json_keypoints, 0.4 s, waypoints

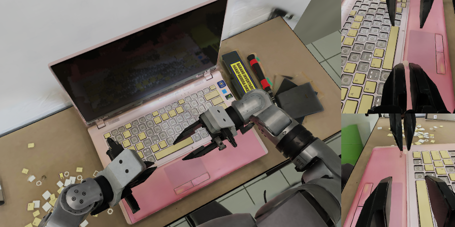R 199 -107 78, 3 96 -28, 100 -4 0, 33. L 199 -33 79, 4 -83 -56, -100 -4 0, 5. Camera 70 -1 671, 33 -20 -92, -51 -86 0
{"right": {"points": [194.4, -222.0, 111.0, 172.0, -105.9, 77.5, 225.3, -107.8, 77.7]}, "left": {"points": [194.7, 66.8, 146.2, 186.9, -33.1, 79.0, 211.7, -32.0, 79.1]}}

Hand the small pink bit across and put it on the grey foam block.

{"right": {"points": [197.1, -191.6, 103.7, 169.1, -76.9, 69.1, 223.4, -76.6, 68.9]}, "left": {"points": [194.3, 44.2, 143.9, 185.0, -54.1, 74.9, 206.7, -53.7, 74.8]}}
